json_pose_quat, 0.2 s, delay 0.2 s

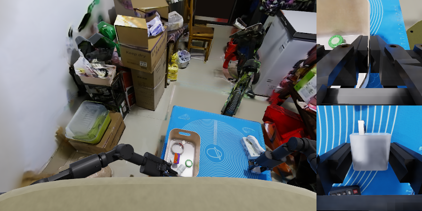R 408 -585 27, 0 0 -100, -23 -97 0, 47. L 355 -84 113, -11 -76 -64, -97 22 -10, 3. Base. Camera 121 0 969, 64 0 -77, 0 -100 0
{"right": {"position": [0.408, -0.585, 0.027], "rotation": [0.000, -0.993, 0.115, -0.001], "gripper": 0.047}, "left": {"position": [0.355, -0.084, 0.113], "rotation": [0.302, 0.546, -0.721, 0.301], "gripper": 0.003}, "base": [0.000, 0.000, 0.000]}

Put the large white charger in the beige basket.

{"right": {"position": [0.407, -0.584, 0.051], "gripper": 0.040}, "left": {"rotation": [0.302, 0.546, -0.721, 0.302], "gripper": 0.000}}
